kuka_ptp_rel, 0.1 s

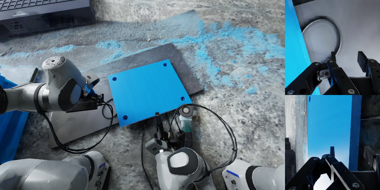R joints -23 -69 112 -149 -26 176 30, 264 38 66, 89 10 -45, -43 -17 -89, 56. L joints -1 -18 3 -168 0 147 -7, 313 390 106, -7 -2 -100, -16 99 -1, 44. Camera 104 98 728, 41 5 -91, 5 -100 -3

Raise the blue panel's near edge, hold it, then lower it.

R: PTP_REL {A1 -1.60, A2 -1.20, A3 0.35, A4 0.78, A5 0.00, A6 1.19, A7 0.16}
R: GRIP(56.3)
